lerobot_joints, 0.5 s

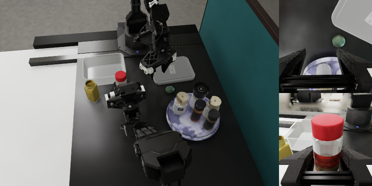R joints 11 25 27 1 -45 0, -105 99 116, -18 98 -11, 98 18 -1, 38. L joints 9 -1 23 0 69 159, 50 132 118, -1 -1 -100, 87 49 -1, 58. Camera -98 -466 815, 7 59 -81, 99 -12 0
{"right_j1.pos": 10.6, "right_j2.pos": 25.3, "right_j3.pos": 26.8, "right_j4.pos": 1.0, "right_j5.pos": -45.0, "right_j6.pos": -0.5, "right_grip.pos": 65, "left_j1.pos": 9.1, "left_j2.pos": -1.5, "left_j3.pos": 22.7, "left_j4.pos": -0.5, "left_j5.pos": 68.5, "left_j6.pos": 159.3, "left_grip.pos": 98}

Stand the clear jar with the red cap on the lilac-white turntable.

{"right_j1.pos": 4.3, "right_j2.pos": 17.1, "right_j3.pos": 41.6, "right_j4.pos": 2.7, "right_j5.pos": -50.8, "right_j6.pos": -2.0, "right_grip.pos": 47, "left_j1.pos": 19.5, "left_j2.pos": 4.8, "left_j3.pos": 19.7, "left_j4.pos": -0.6, "left_j5.pos": 65.9, "left_j6.pos": 150.7, "left_grip.pos": 100}
